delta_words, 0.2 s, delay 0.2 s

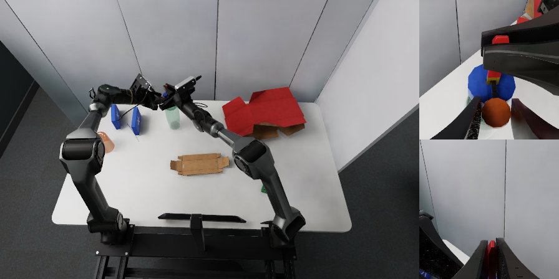R -173 708 672, -66 0 75, 75 3 66, 5. L -204 741 646, 69 56 45, 63 -17 -75, 24. Camera 978, 0 86 51, 100 0 0

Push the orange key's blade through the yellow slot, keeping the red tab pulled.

R right 10 down 9 away 8 tipnear 14 tipleft 14 close 5 L right 0 close 24
